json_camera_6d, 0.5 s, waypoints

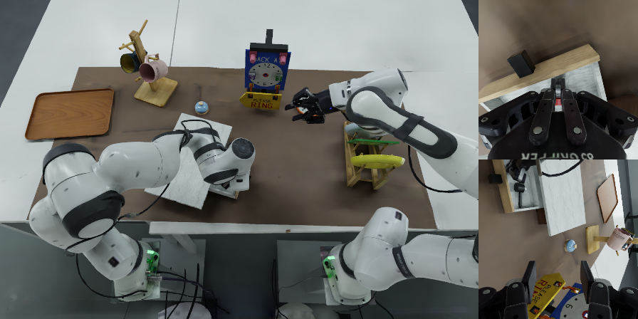R 178 -159 1011, -75 16 64, -57 -63 -52, 48. L -27 87 1198, -11 35 93, -64 69 -34, 9. Camera 1145, 0 -44 -90
{"right": {"position": [0.178, -0.159, 1.011], "rotation": [-0.320, 0.758, -0.568, -0.573, -0.632, -0.521], "gripper": 0.048}, "left": {"position": [-0.027, 0.087, 1.198], "rotation": [0.758, 0.636, -0.146, -0.642, 0.688, -0.337], "gripper": 0.009}}

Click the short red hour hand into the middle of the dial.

{"right": {"position": [0.127, -0.150, 1.054], "rotation": [-0.321, 0.758, -0.567, -0.574, -0.632, -0.521], "gripper": 0.048}, "left": {"position": [-0.022, 0.050, 1.142], "rotation": [0.866, 0.486, -0.116, -0.490, 0.780, -0.389], "gripper": 0.000}}
